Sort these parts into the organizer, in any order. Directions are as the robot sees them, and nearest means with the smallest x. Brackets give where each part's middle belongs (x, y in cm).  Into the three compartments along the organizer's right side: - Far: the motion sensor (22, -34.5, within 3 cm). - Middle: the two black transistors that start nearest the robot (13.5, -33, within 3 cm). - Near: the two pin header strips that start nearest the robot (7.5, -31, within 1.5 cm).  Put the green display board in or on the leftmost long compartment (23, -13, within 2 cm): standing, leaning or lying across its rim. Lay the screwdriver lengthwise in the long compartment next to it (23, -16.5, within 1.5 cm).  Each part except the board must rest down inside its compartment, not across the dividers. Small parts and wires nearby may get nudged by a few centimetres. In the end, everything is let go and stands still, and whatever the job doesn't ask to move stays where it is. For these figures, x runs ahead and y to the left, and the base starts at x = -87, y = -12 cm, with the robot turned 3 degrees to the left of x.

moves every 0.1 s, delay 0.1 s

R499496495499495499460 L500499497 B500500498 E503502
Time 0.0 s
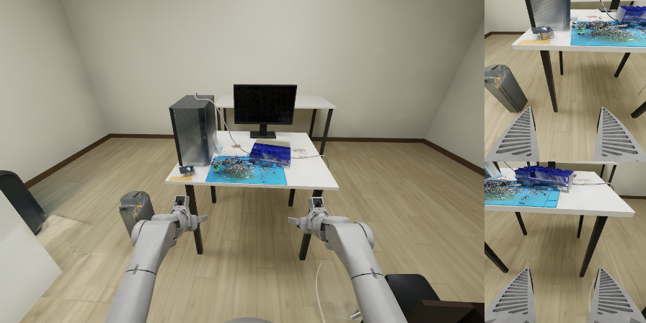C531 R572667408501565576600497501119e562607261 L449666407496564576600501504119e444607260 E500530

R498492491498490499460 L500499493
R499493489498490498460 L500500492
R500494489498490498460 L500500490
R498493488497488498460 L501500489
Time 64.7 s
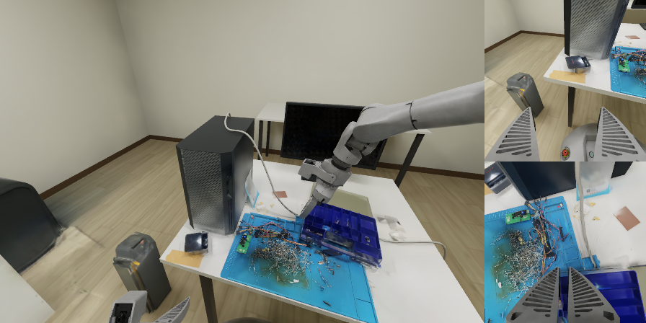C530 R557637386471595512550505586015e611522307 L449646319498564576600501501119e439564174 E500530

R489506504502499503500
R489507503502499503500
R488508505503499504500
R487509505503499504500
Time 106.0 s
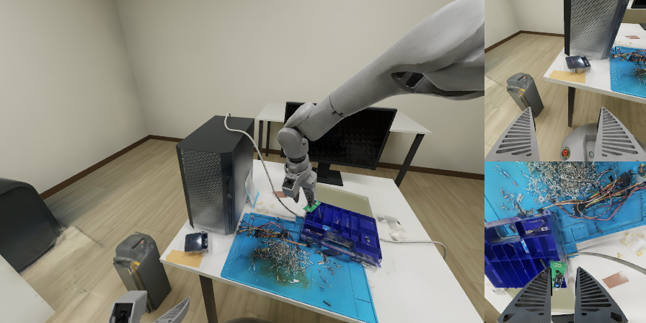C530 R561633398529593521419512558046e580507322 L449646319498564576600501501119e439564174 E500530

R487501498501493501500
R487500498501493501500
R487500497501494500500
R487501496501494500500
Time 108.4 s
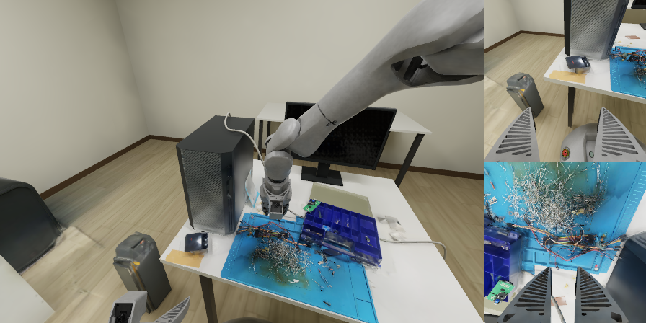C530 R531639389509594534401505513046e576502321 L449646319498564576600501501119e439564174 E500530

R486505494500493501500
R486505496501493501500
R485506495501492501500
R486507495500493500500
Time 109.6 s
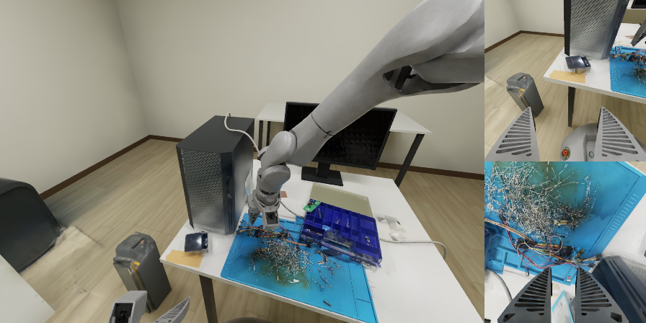C530 R517644385497593536401501487046e574505322 L449646319498564576600501501119e439564174 E500530

R495505498501497500500
R496504498501497500500
R495504498500497500500
R496503499500497500500
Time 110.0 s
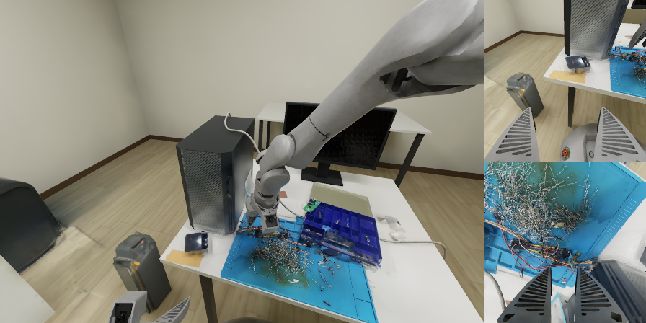C530 R514646384495593536401501483046e573506323 L449646319498564576600501501119e439564174 E500530

R496503499
R497504498500498500500
R496504498500497500500
R496504498501497500500
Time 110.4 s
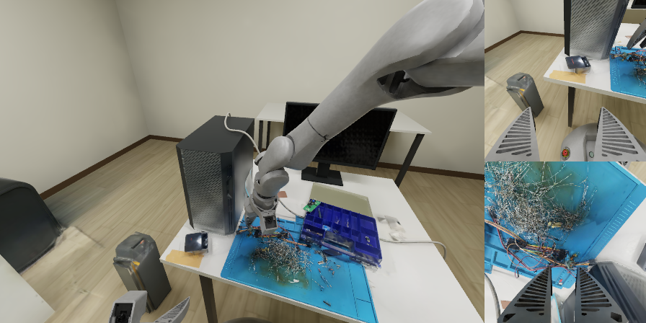C530 R512646383493593536402501480046e572506323 L449646319498564576600501501119e439564174 E500530

R496504498500497500500
R496504499
R497503499500498500500
R496503498501497501500
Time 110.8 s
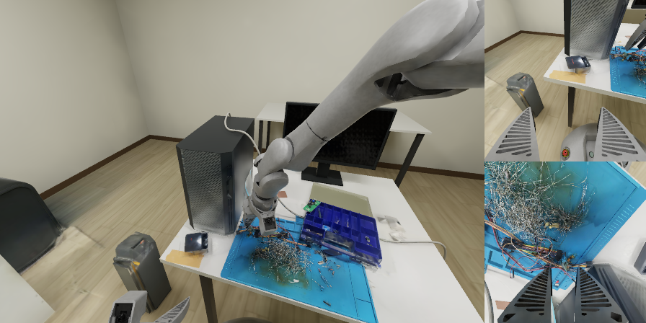C530 R511647383492593536403501477046e572507323 L449646319498564576600501501119e439564174 E500530

R497503498
R499502500
hold
hold
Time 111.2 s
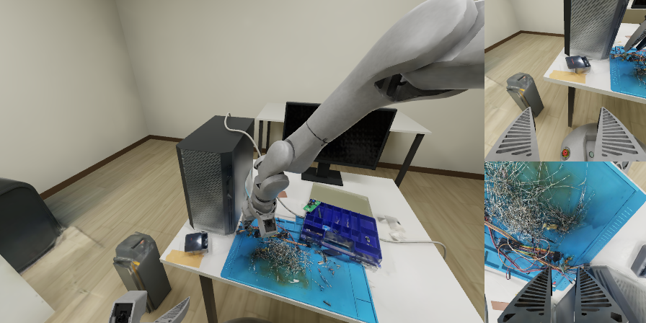C530 R510648382491593536403500475046e572507323 L449646319498564576600501501119e439564174 E500530

hold
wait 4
R500505503
R500511505
R499509503
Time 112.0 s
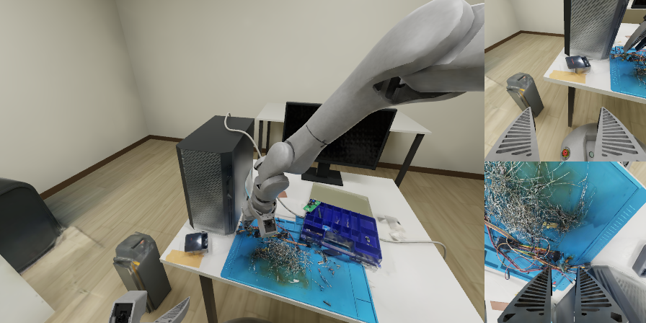C530 R510649383490592537403500475046e571508323 L449646319498564576600501501119e439564174 E500530

R499510502
R499512504
R499511502
R499509501
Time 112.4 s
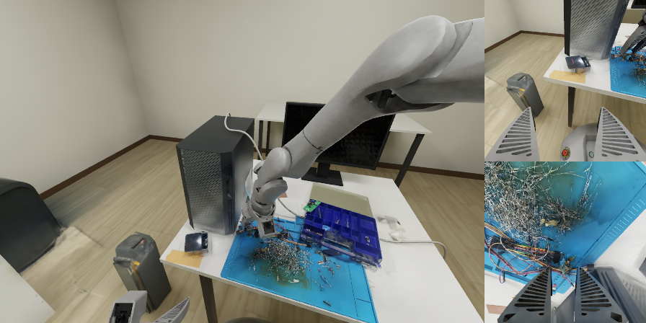C530 R510654385490592537403500475046e570513324 L449646319498564576600501501119e439564174 E500530

R499509501
R500508500
R500507498
R500505498
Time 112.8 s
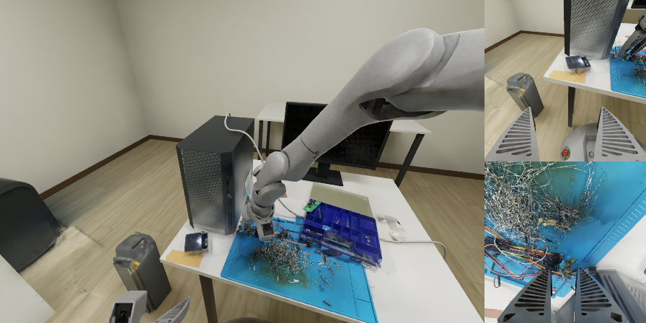C530 R510656386490592537403500475046e570515325 L449646319498564576600501501119e439564174 E500530

R499504499
R499502499499499499495
R500501499499499499495
R500500498500500500494
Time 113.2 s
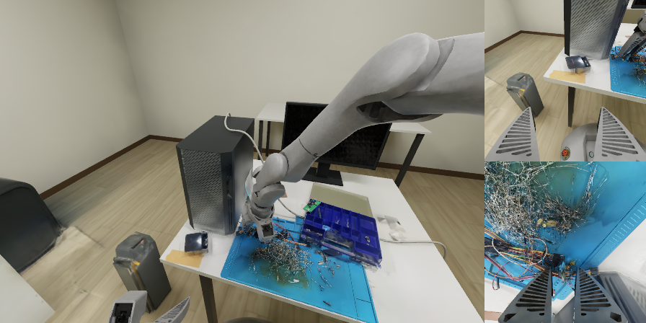C530 R510657386491593537403500475042e569516325 L449646319498564576600501501119e439564174 E500530

R500500498500500500494
R500500500500500500494
R500500501500500500494
R500500499500500500494
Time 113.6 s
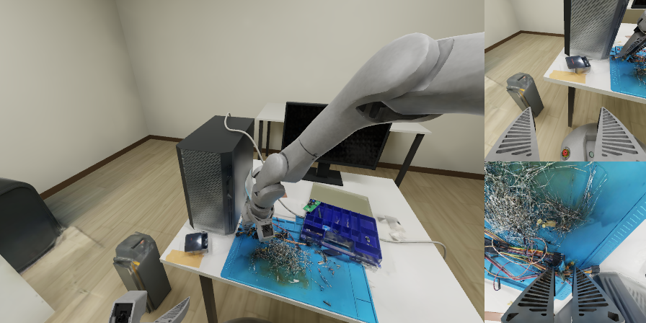C530 R510658386491593537403500475030e569516325 L449646319498564576600501501119e439564174 E500530

R500500498500500500494
R500500499500500500494
R500499502500500500494
R500499502500500500494
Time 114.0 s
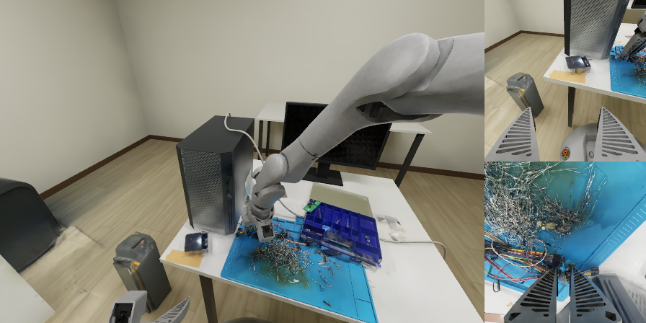C530 R510658386491593536403500475022e569516325 L449646319498564576600501501119e439564174 E500530

R500500500500500500494
R500500499500500500495
R500500499500500500495
R500496500500500500507
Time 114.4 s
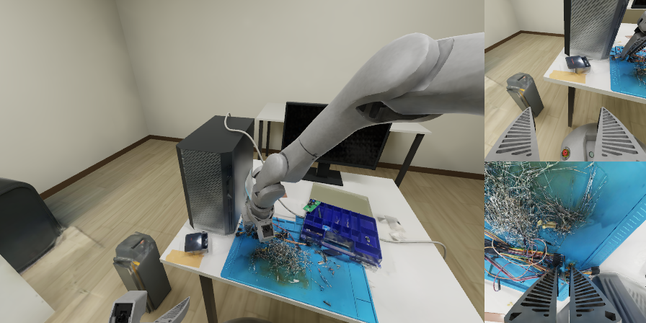C530 R510658385491593536403500475021e569516325 L449646319498564576600501501119e439564174 E500530

R500492501
R500488500
R499486499
R500489499
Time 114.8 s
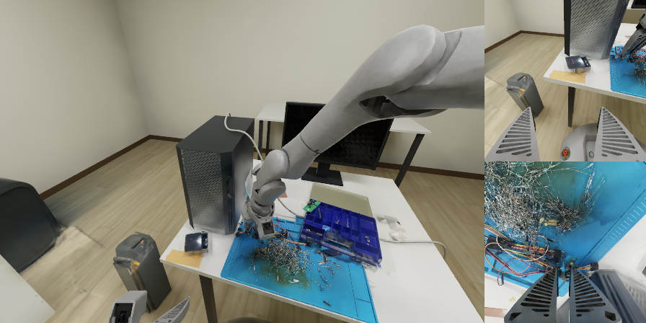C530 R510655386491593537403500474021e569514325 L449646319498564576600501501119e439564174 E500530

R500489499
R500486499
R500489499
R500495499
